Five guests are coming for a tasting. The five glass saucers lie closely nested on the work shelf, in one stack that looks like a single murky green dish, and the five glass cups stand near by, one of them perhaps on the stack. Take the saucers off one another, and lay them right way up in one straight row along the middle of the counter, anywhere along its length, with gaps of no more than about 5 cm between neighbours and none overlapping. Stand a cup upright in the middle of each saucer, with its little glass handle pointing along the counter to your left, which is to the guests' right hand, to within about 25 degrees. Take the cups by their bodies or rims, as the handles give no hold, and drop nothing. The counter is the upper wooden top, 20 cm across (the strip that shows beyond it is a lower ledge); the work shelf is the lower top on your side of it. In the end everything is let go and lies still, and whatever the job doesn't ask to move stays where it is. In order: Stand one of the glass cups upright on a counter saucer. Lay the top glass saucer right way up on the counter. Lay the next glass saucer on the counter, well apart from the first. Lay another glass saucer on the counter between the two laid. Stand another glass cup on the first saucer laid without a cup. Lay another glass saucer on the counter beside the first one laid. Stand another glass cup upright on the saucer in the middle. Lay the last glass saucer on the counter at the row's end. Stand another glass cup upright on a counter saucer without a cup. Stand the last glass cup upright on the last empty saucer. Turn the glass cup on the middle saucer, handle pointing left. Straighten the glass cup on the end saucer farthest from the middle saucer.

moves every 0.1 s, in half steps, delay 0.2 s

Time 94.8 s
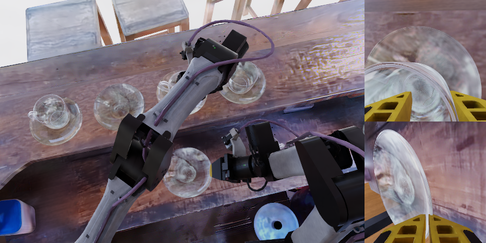C569 R522713296429571502571571504002 L506689351470590531592520533033

R606398477491532513498 L530438506527502484500
R604398476493530515498 L528464500517512491500
R599390488497528518498 L525482484508522499500
R596390508503528518498 L535488463504544500500
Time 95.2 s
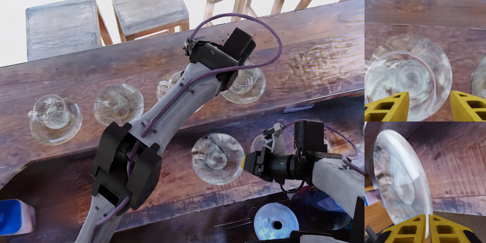C569 R545697298434572522571569484002 L511677350481587545594503533039

R595392520505530518498 L554484454502562498500
R593404540509530519498 L573492446502582496505
R596414558509532519498 L587504447502596496505
R589432584511536517498 L595522442500608498505
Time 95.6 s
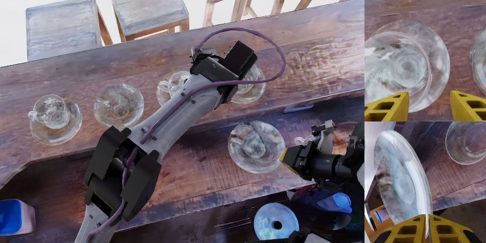C569 R566684300442573535565568466002 L514680344487588546599507515040

R588444603513538515498 L599530440500614498500
R576460623515544515498 L591516445502618498500
R573474640515546513498 L580498450504620496500
R557492659517550509498 L563470461506620495500
